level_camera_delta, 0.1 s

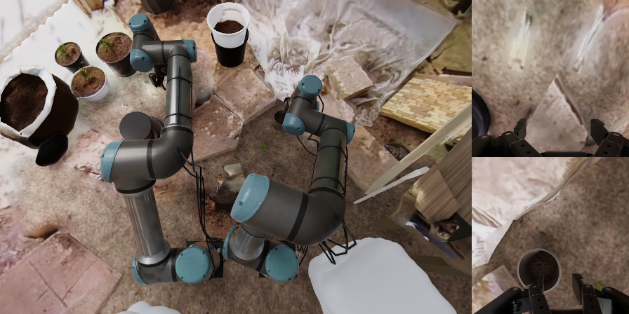R 202 1091 496, -11 99 5, -5 4 -100, 43. L -292 1060 666, 14 98 -14, 69 0 72, 88. Camera 1160, -1 96 29, 100 1 0

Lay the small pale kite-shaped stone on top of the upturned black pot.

R500500500500500500501 L500507503501500501500
